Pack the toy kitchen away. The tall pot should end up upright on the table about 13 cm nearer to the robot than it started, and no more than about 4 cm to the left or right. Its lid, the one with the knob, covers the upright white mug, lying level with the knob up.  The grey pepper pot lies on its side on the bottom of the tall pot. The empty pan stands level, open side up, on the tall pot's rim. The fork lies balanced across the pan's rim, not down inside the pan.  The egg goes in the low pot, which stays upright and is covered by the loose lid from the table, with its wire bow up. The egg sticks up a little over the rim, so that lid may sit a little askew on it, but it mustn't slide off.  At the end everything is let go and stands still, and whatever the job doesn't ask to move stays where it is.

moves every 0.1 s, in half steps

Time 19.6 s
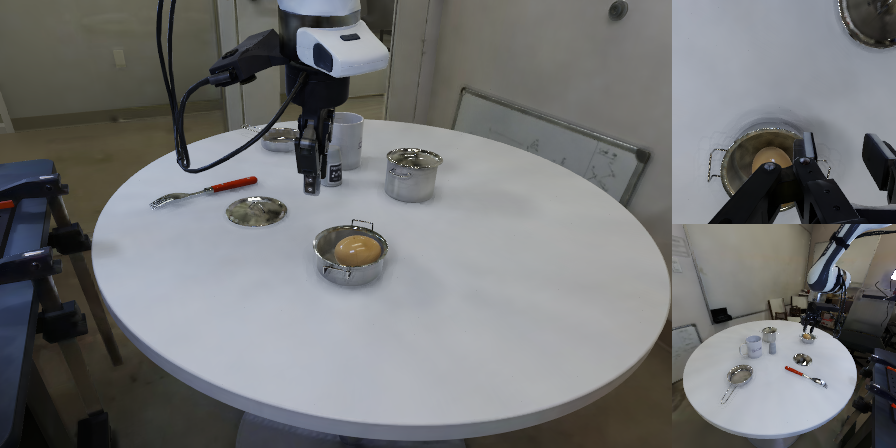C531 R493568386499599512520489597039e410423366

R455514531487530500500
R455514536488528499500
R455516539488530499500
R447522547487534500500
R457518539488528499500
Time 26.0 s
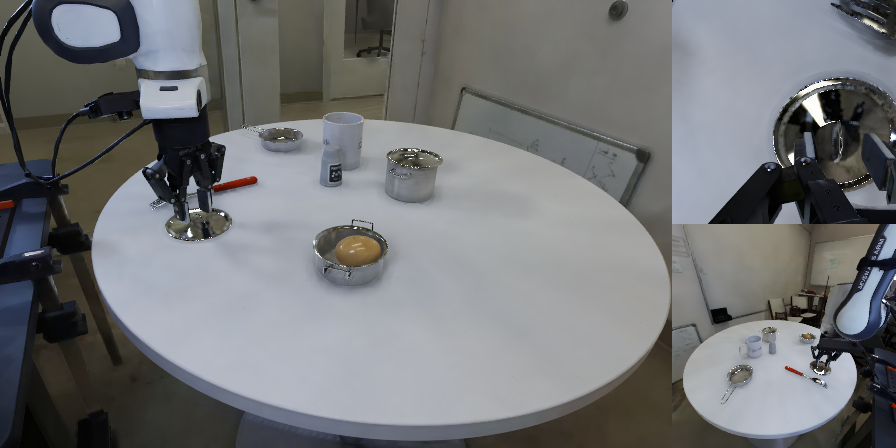C531 R448588397500600500554500584039e403424380

R507510501
R504508500
R503504501
hold
hold
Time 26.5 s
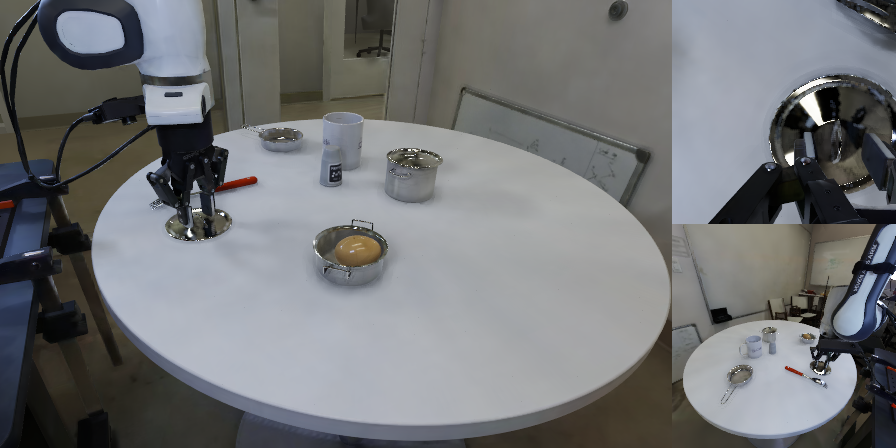C531 R448590397500600500554500584039e405425381

hold
hold
hold
R500498500500500500461
R500498500500500500461
R500498500500500500464
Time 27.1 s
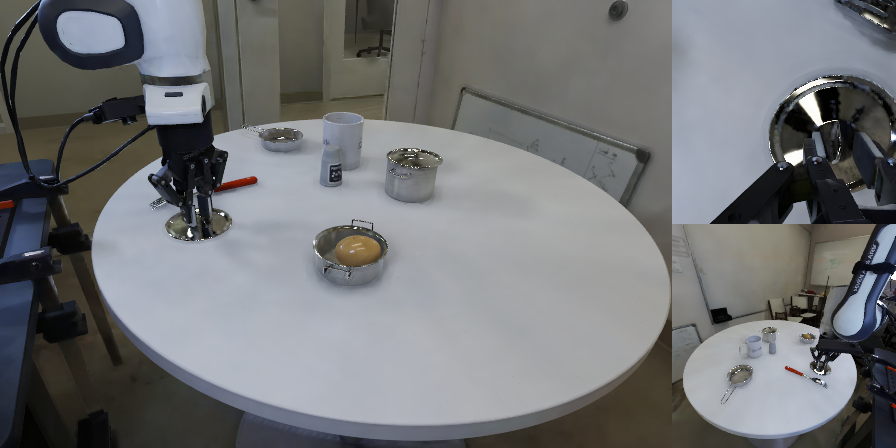C531 R449590397500600500553500585022e405425381

R500498500500500500474
R500498500500500500483
R500498500500500500492
R497476495501504502500
R497456490502506504500
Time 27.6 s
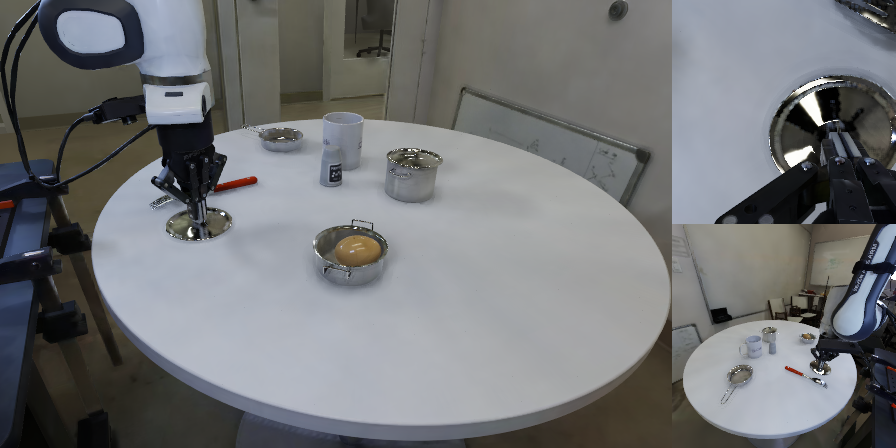C531 R449589396501600500554500584002e404425380

R521444485502510504500
R543438483500514504498
R557440485500514504498
R566448480500514504498
R571456473500516504498
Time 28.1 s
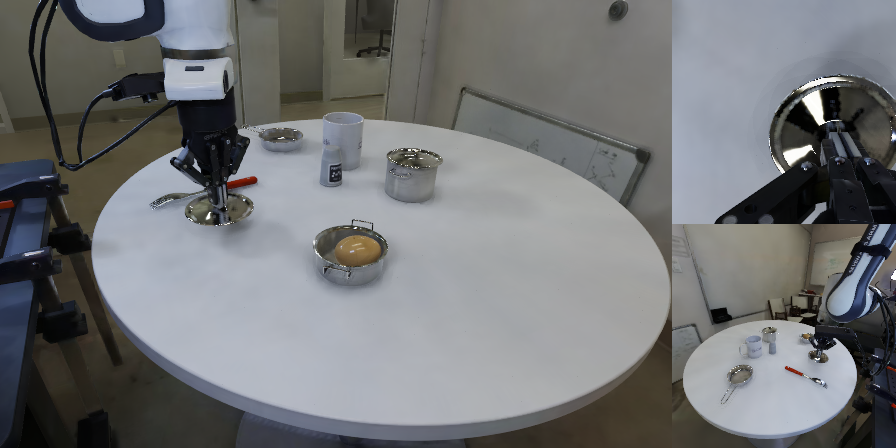C531 R460580393501600502560498580002e401421376

R574462465498516505498
R555472472498514505498
R560480468496514504498
R565486465496514504498
R575488458494514505498
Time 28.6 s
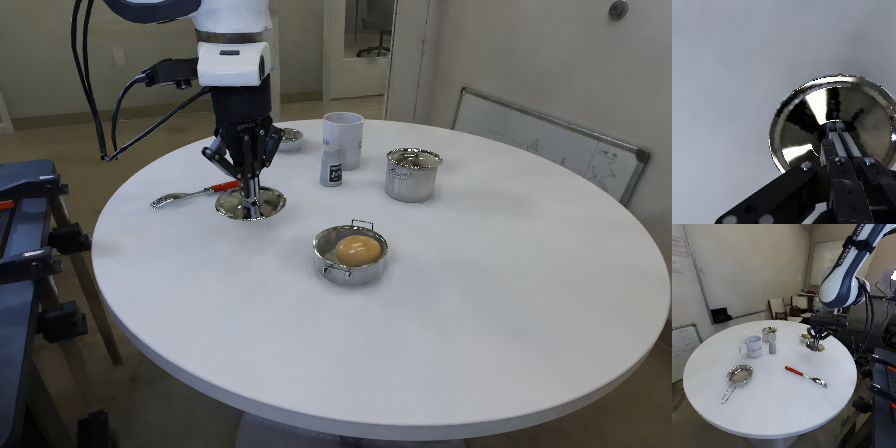C531 R472575388501600502566498575002e402420374

R563496461494512505498
R569496459494514505498
R572494457494514505498
R580488455496516504498
R564492463496512504498
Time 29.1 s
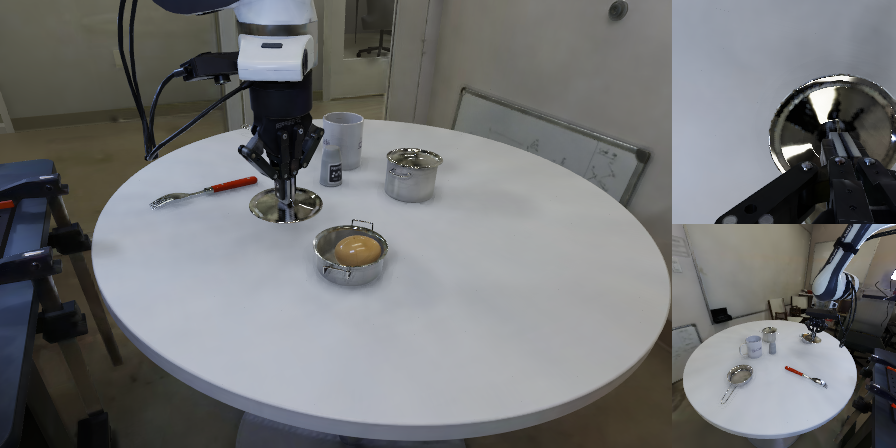C531 R486572381502600502571497570002e406423373

R568496461496512504498
R570500460494514505498
R573502459494514505498
R562504464494512505498
R555516468494512505498
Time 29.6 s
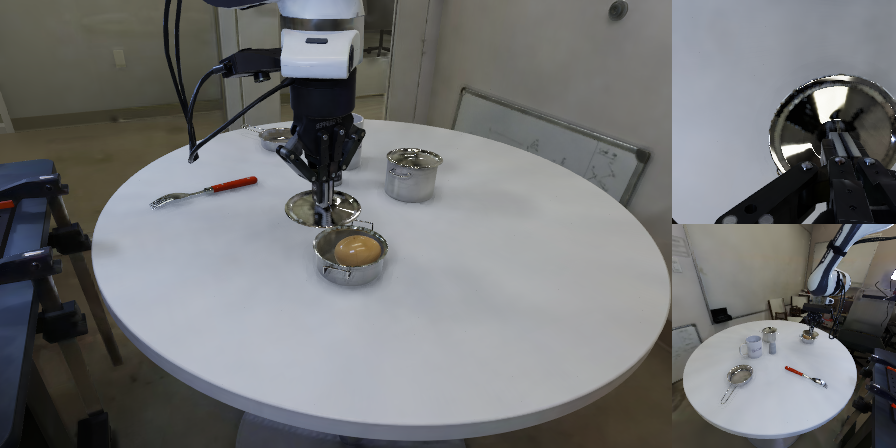C531 R498570375502600502575497566002e411426372

R545524473496510504498
R538530478496510504498
R531530482496510506498
R528528488498508505498
R523522493498508505498
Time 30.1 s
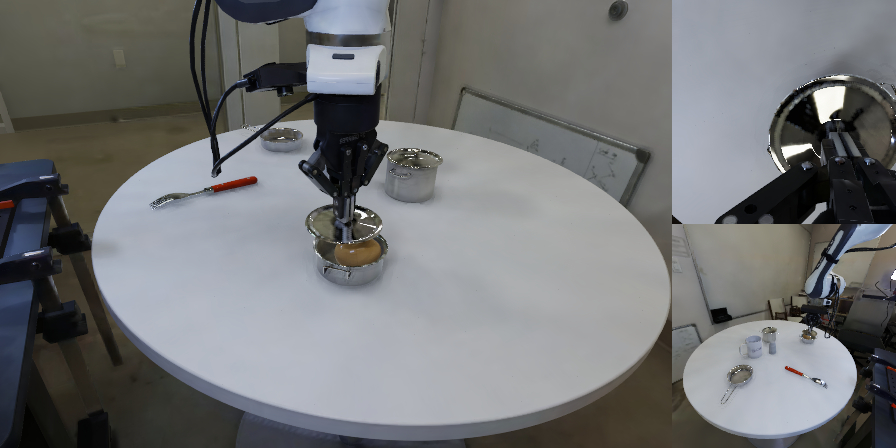C531 R504573371502600500577498563002e415430373

R516522496498506505498
R509524500501506506498
R505526502501506506498
R504526500501506506498
R502520499500504504498
